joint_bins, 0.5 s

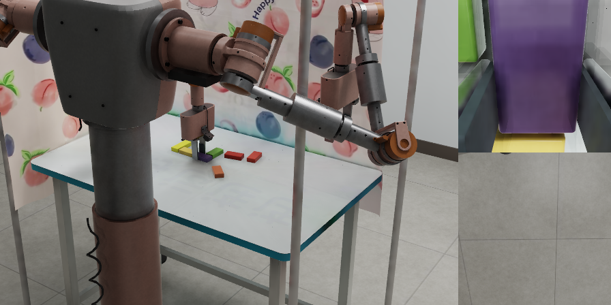R joints 142 -40 -95 -118 90 148 -39, 260 -488 325, -1 -1 -100, 100 -2 -1, 78. L joints -123 -94 149 -69 -27 91 35, 493 125 16, -1 -1 -100, -100 2 1, 29. Camera -1244 -1203 1015, 75 52 -41, 57 -82 0

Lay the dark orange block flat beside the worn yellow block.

128 128 128 128 128 128 128 255 129 126 123 127 131 132 132 144
